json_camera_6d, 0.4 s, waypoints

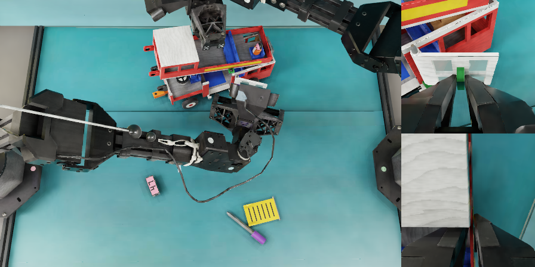R 0 -216 776, -12 33 94, -24 -93 29, 3. L 113 -95 808, 24 -69 68, 97 25 -8, 6. Camera 809, -1 -29 -96
{"right": {"position": [0.000, -0.216, 0.776], "rotation": [-0.964, 0.188, -0.188, -0.237, -0.927, 0.291], "gripper": 0.003}, "left": {"position": [0.113, -0.095, 0.808], "rotation": [0.112, -0.677, -0.728, 0.965, 0.247, -0.082], "gripper": 0.006}}

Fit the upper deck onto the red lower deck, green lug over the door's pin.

{"right": {"position": [-0.002, -0.212, 0.774], "rotation": [-0.967, 0.194, -0.168, -0.238, -0.923, 0.303], "gripper": 0.000}, "left": {"position": [0.113, -0.095, 0.808], "rotation": [0.112, -0.677, -0.728, 0.965, 0.248, -0.082], "gripper": 0.000}}
